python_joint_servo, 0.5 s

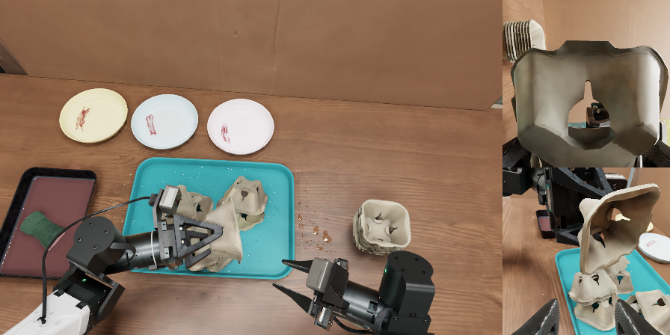R joints -1 38 31 -30 -66 -42, 178 -98 254, 34 91 -25, 94 -31 13, 37. L joints -20 65 21 43 54 -84, 233 19 251, 26 -97 -1, -8 -3 100, 69. Camera 51 -42 847, 47 2 -88, 7 -100 2
right.servo_j([-0.011, 0.658, 0.540, -0.525, -1.159, -0.733])
right.gripper.move(0.037)
left.servo_j([-0.355, 1.140, 0.366, 0.742, 0.943, -1.459])
left.gripper.move(0.069)

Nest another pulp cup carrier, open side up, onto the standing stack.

right.servo_j([0.117, 0.646, 0.471, -0.312, -1.165, -0.461])
right.gripper.move(0.038)
left.servo_j([-0.333, 1.198, 0.290, 0.957, 1.029, -1.620])
left.gripper.move(0.028)
